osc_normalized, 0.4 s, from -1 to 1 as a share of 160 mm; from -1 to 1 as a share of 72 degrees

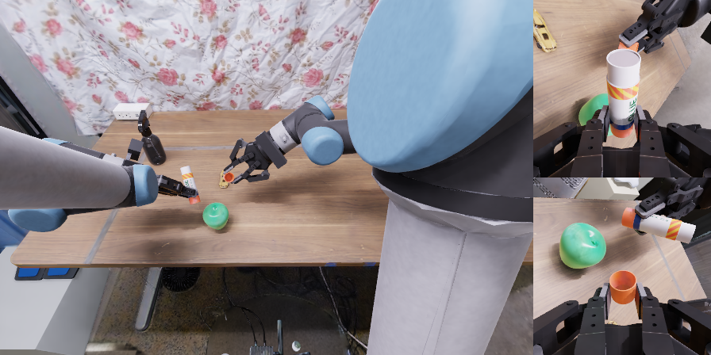R 497 129 127, -17 80 -58, 44 59 68, 25. L 424 238 136, 9 -84 -54, -47 -51 72, 25. Camera 11 37 620, 69 0 -72, -2 -100 -1

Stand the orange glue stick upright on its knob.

[-0.281, -0.165, -0.287, -0.153, 0.403, -0.040, 0.99, -0.045, 0.127, -0.251, 0.114, -0.416, -0.074, 0.99]
